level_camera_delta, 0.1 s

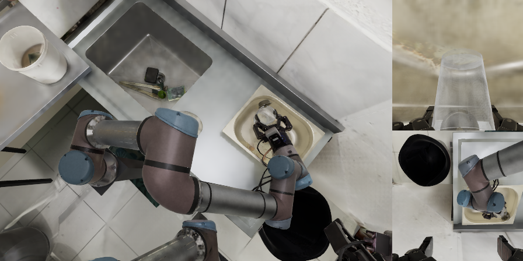R 313 483 -130, 29 89 35, -75 -1 66, 88. L 286 921 233, -25 37 90, -96 0 -27, 74. Camera 1893, 0 98 17, 100 0 0

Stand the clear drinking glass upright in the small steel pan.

R500500500 L501503500500499500513
